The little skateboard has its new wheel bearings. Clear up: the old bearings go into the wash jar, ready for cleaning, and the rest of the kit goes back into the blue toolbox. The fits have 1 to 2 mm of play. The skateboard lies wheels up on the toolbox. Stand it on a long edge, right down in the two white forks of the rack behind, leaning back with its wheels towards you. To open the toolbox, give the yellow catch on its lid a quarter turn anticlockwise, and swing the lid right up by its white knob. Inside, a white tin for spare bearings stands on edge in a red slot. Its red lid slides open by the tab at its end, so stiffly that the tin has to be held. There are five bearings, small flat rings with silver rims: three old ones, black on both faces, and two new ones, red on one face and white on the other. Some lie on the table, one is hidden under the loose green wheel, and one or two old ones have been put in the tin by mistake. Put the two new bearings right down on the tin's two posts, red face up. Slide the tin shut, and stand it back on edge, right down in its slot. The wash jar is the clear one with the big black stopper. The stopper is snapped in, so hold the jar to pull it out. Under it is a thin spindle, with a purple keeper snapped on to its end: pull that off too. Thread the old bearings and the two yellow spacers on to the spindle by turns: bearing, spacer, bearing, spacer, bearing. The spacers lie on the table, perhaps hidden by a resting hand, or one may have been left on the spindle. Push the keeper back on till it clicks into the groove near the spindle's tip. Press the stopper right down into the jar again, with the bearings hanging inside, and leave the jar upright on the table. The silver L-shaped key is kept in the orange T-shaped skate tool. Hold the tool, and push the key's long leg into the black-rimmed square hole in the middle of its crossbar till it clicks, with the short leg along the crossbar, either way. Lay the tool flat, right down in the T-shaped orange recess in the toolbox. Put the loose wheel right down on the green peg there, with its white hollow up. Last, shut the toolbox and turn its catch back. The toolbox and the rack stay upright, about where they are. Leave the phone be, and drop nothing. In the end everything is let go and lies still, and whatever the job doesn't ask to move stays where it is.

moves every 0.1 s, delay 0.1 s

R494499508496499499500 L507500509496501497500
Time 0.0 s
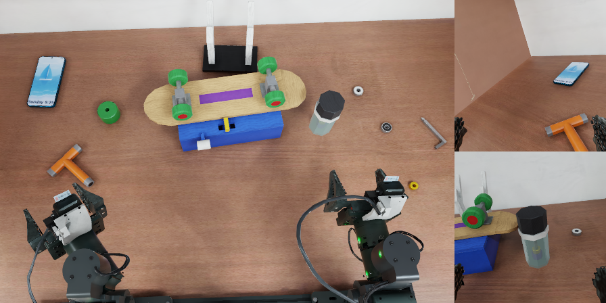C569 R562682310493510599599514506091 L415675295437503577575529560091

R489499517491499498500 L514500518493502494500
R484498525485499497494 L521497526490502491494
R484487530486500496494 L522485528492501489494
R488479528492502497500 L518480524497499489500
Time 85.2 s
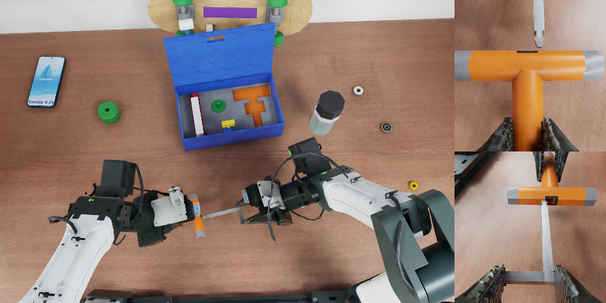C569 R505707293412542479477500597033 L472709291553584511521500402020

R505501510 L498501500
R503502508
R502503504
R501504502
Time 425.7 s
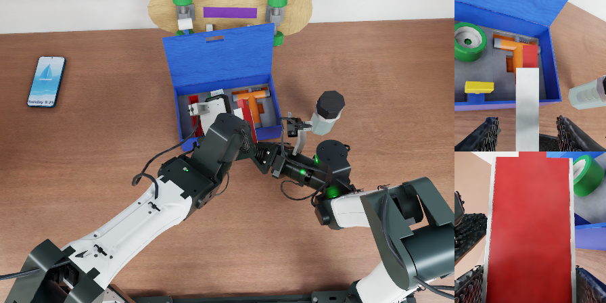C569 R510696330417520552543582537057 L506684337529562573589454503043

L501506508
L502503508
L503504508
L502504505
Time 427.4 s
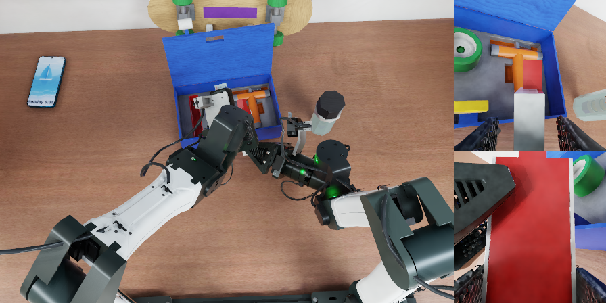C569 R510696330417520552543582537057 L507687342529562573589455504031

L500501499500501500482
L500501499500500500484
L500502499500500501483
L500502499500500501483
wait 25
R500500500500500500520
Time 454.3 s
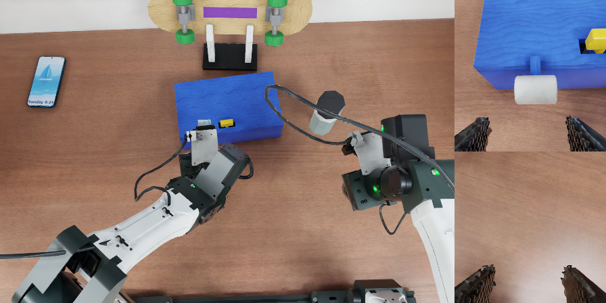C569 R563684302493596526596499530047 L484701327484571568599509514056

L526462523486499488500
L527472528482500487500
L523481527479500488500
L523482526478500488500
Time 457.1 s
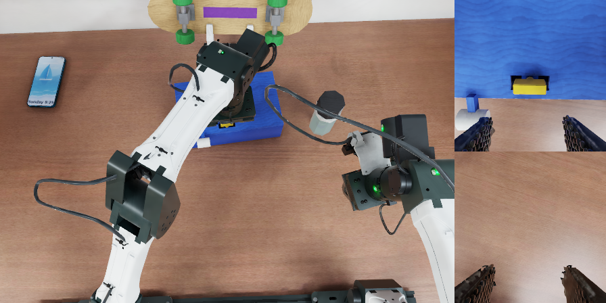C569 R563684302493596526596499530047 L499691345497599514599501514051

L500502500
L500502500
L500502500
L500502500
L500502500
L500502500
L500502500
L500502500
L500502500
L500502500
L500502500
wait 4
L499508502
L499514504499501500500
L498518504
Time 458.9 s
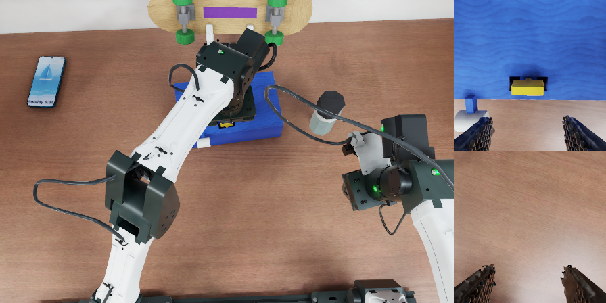C569 R563684302493596526596499530047 L499692346498599515599500514051

L497520504
L497517502
L498517502498502501500
L499517503
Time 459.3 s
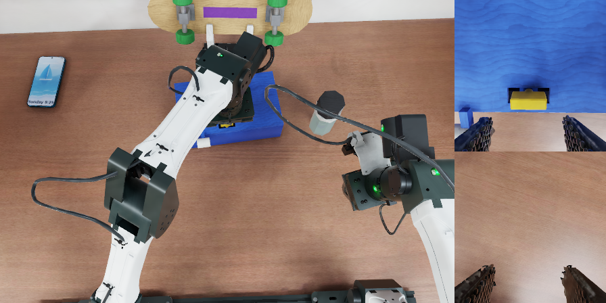C569 R563684302493596526596499530047 L499696347498599515599500514051

L498518502498502501500
L498516501498501501500
L498515500497501501500
L499515501
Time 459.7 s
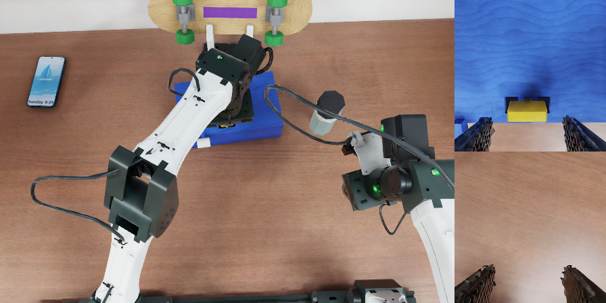C569 R563684302493596526596499530047 L499698348498599516599500513051

L499517502
L499516502
L498513500
L498511500
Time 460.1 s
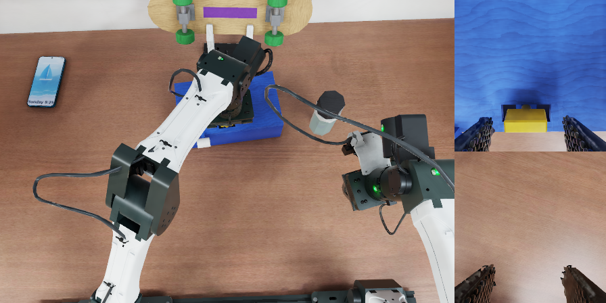C569 R563684302493596526596499530047 L499700348498599515599500513051

L498509500
L499509500
L499509500
L499509500
L499507500
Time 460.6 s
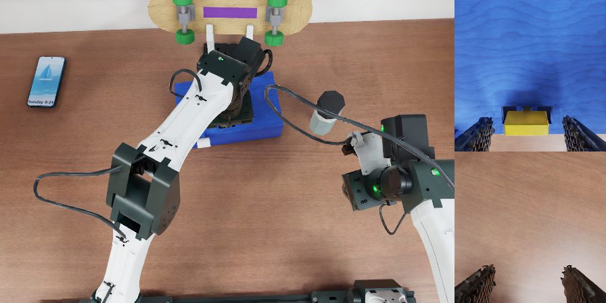C569 R563684302493596526596499530047 L499702348498599514599500513051

L499504500
hold
hold
hold
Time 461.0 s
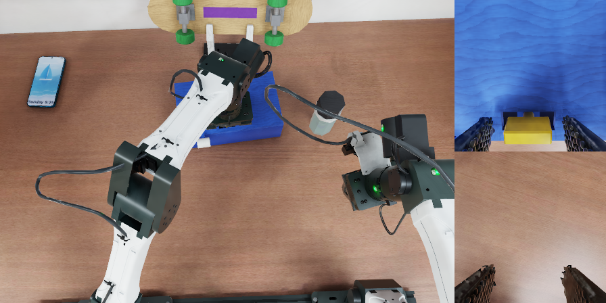C569 R563684302493596526596499530047 L498703348498599513599501512051

hold
L500500500500500500460
L500500500501500500460
L500500500501500501470
L500500499500500501471
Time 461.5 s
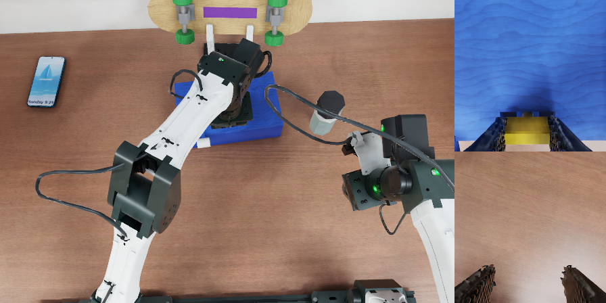C569 R563684302493596526596499530047 L498703348498599513599501512030

L500500499500500500471
L501500499500500500471
L500500499
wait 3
L500501499
L500502499
L501502499500508500490
L501502499500516500490
L500502499500523501490
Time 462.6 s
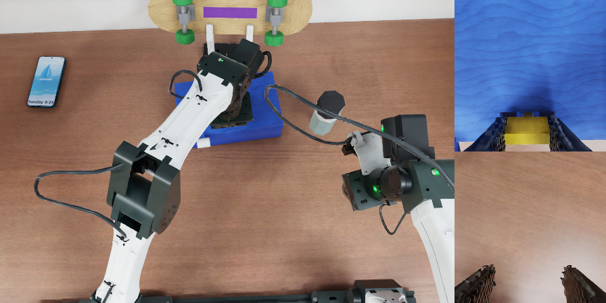C569 R563684302493596526596499530047 L499703348498599514600500509030

L500502499500527501490
L500502499500528501490
L500502499499529501490
L500502499499529501490
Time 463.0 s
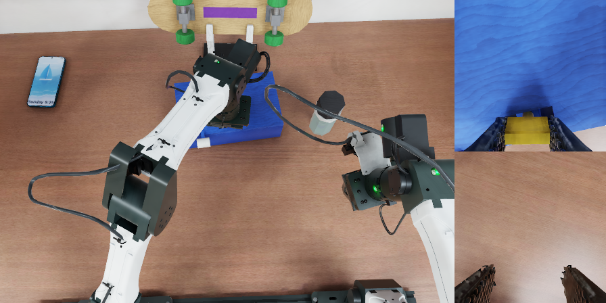C569 R563684302493596526596499530047 L499703348502599514598500481030

L500502500500530501490
L500502500500530501490
L499502500500530502490
L499502500500530501490
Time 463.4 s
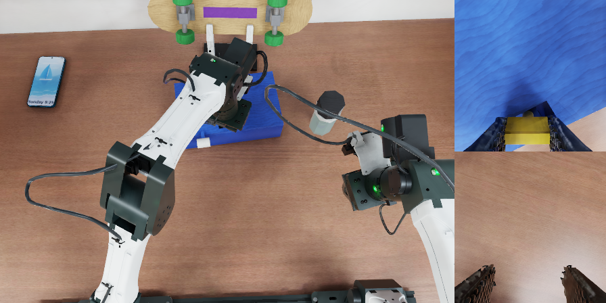C569 R563684302493596526596499530047 L499703348506599512589500454030

L499502500500530501490
L499502500500530501490
L499501500500529501490
L499502500500529501490
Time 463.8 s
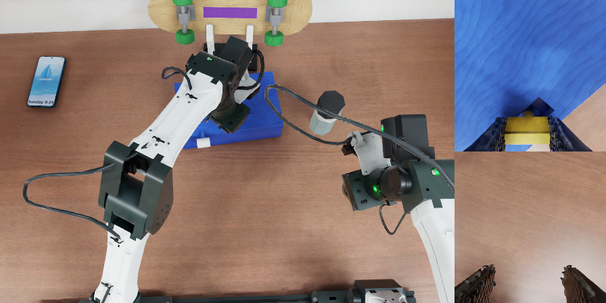C569 R563684302493596526596499530047 L499703348510599510573500431030

L499502500500529502490
L499502501500530502490
L500501502501530502490
L500501502501530502490
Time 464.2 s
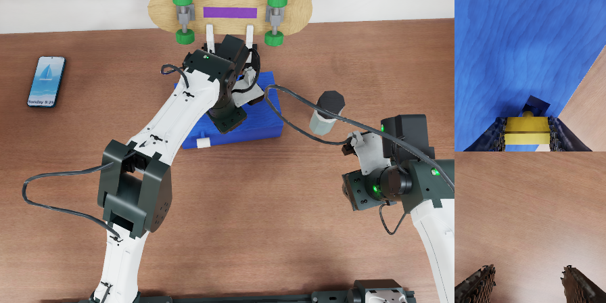C569 R563684302493596526596499530047 L499703347512599508551500414030

L499501502501530502490
L500501502501530502490
L500501503501531502490
L499501503501523502490
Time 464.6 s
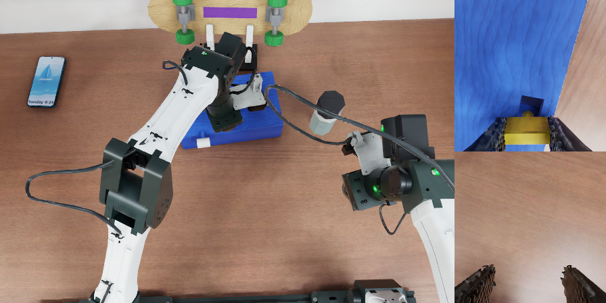C569 R563684302493596526596499530047 L499703347514599504525500403030

L499501503501514501490
L499501503501507501490
L499501503500504501490
L498501502500503501490
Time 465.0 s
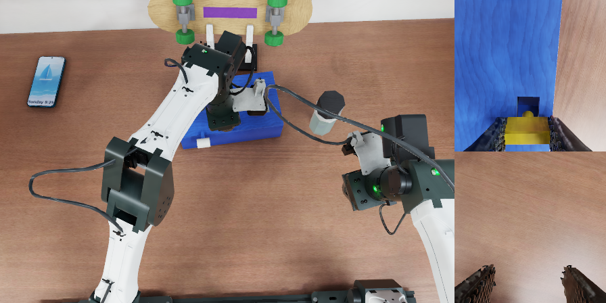C569 R563684302493596526596499530047 L499703347514599503515500401030

L499501503
L499501503
L498502502
L499501504
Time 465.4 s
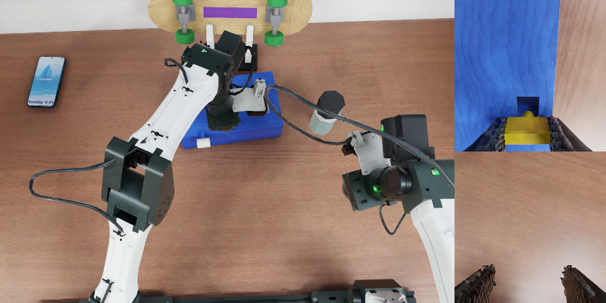C569 R563684302493596526596499530047 L499703347514599502514500401030

L500501505
L500501505500501501537
L500501505501500501537
L500501505501499501529
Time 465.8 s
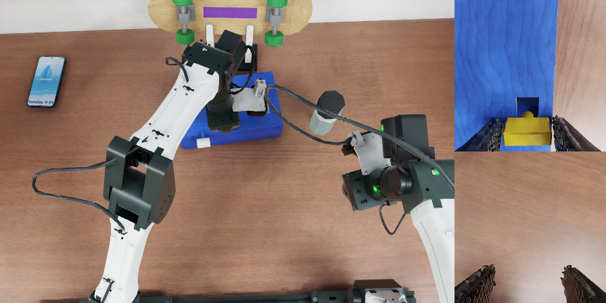C569 R563684302493596526596499530047 L499703347514599501512499401051

L500497506
L500497506
L500498506
L500497505
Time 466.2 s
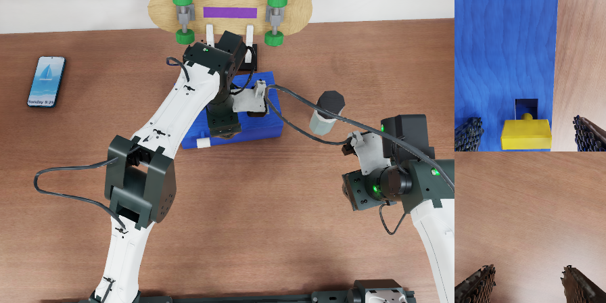C569 R563684302493596526596499530047 L499704347513599500512499401066

L502492507504499499500
L503486508505500498500
L501475505504500498500
L498466502503500498500
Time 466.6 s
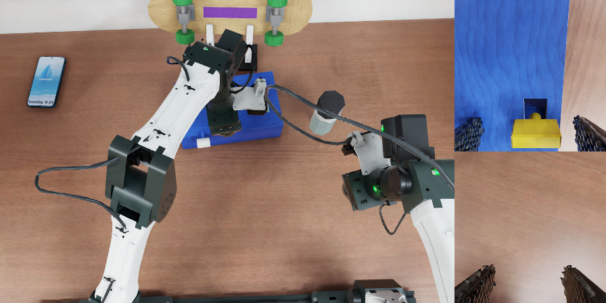C569 R563684302493596526596499530047 L499702349513599504512502401066

L487457491502494498500
L479453482501488498500
L471457473502482497500
L469463467504478496500
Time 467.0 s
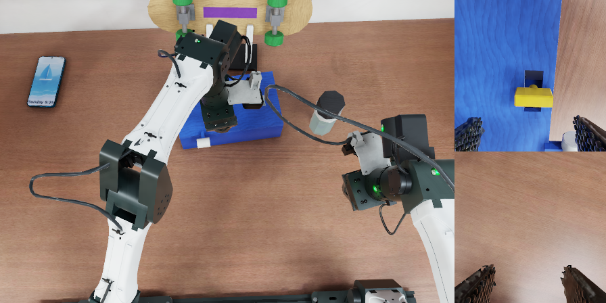C569 R563684302493596526596499530047 L493693345512599503520501402066

L477475473503483497500
L477484472501482497494
L474490470501480497494
L477490473501482498500
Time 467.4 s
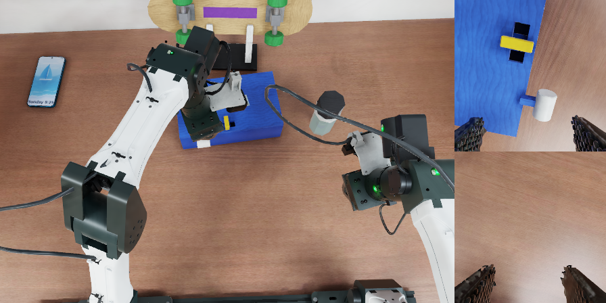C569 R563684302493596526596499530047 L485690337513599507537502407061

L476485473503481497500
L475486471503480497500
L478489473501483497500
L476488474502481497495
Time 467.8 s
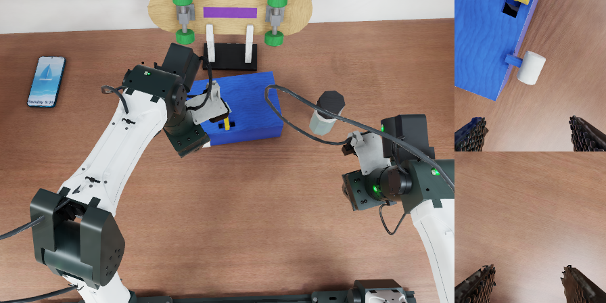C569 R563684302493596526596499530047 L478688331512599511552503414061

L474491470502480497495
L478492473502483498500
L477490473503482497500
L475492471503480497500
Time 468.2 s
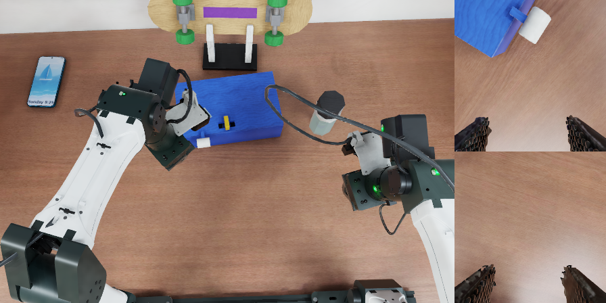C569 R563684302493596526596499530047 L470686323512598515567504426056

L478494473501483497500
L478492474502482497495
L475494470502480497495
L479496473501483498500
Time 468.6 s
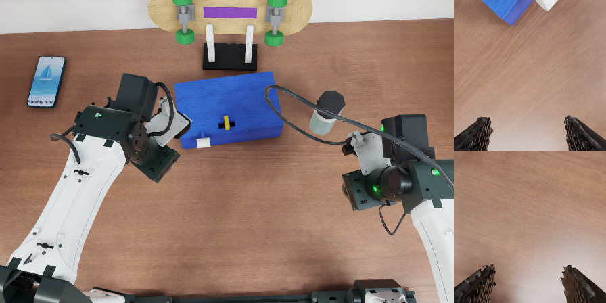C569 R563684302493596526596499530047 L462684316510598518580503439052

L478497472502482498500
L476501470501481498500
L478502472500483498500
L481500475501485498495
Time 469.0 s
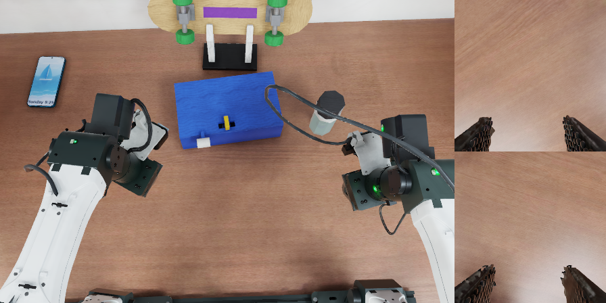C569 R563684302493596526596499530047 L454683309508597522589503455052

L484502476500487498495
L485503476500487498500
L487502478501489498500
L490502481500491498500
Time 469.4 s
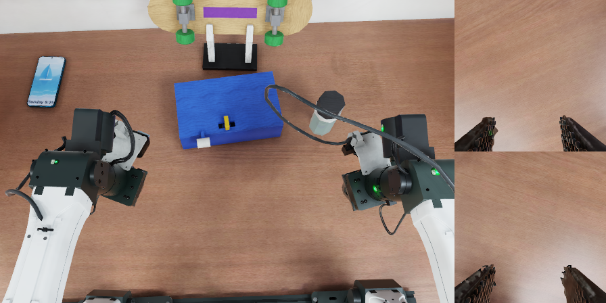C569 R563684302493596526596499530047 L449683304506597524594502466047

L493502483500493498500
L494502485500494499500
L495502484500494499500
L495501484500494499500
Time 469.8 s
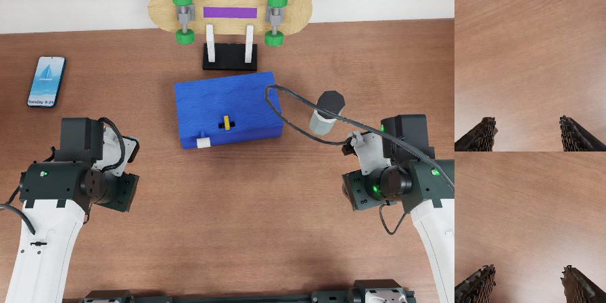C569 R563684302493596526596499530047 L446683302505597525596502472047

L495502485499494498500
L496502487499495498500
L498503489499497499500
L500503490
